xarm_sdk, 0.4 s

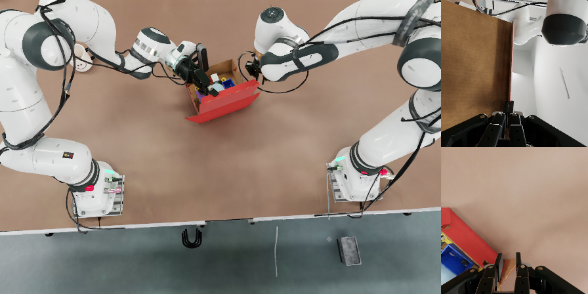R 349 -169 128, -2 -2 -100, -42 -91 3, 24. L 217 22 278, -76 -64 12, 13 4 99, 4. Camera -255 16 1139, 31 0 -95, -6 -100 -1
right.set_servo_cartesian([349.0, -168.5, 127.6, 178.4, 0.6, -24.6])
right.set_gripper_position(225)
left.set_servo_cartesian([216.9, 22.0, 277.8, 82.9, 3.1, -50.3])
left.set_gripper_position(34)

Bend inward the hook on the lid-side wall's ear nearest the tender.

right.set_servo_cartesian([340.3, -178.4, 122.6, 179.9, 0.3, -30.6])
right.set_gripper_position(226)
left.set_servo_cartesian([219.7, 22.3, 273.1, 83.2, 2.5, -49.7])
left.set_gripper_position(0)
